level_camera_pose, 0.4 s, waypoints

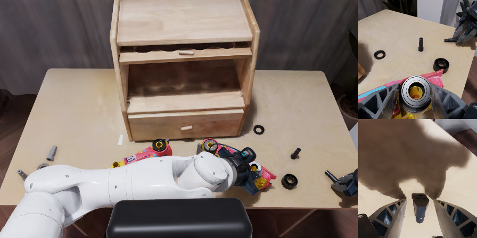R 518 834 357, -21 91 35, -86 0 -52, 37. L 219 732 352, 67 62 41, 52 0 -85, 37. Camera 853, 1 81 58, 100 -1 0
R629709339479591535414500448037 L555683338567562541552500415037

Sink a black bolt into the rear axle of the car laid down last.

R629709339479591535414500450036 L553684337566563541552500415000
